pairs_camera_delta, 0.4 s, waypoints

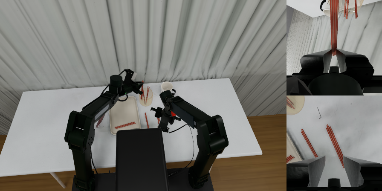R 111 131 1019, -17 41 90, 93 36 1, 34. L -12 -68 996, 73 -31 61, -68 -41 60, 10. Camera 1011, -1 -55 -83

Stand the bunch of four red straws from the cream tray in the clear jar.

R: position x=+20 y=+58 z=+12 rotation rx=-7.3 ry=-3.5 rz=-26.9 | L: position x=+30 y=-22 z=-7 rotation rx=+13.4 ry=+0.9 rz=+4.5 grip=-10
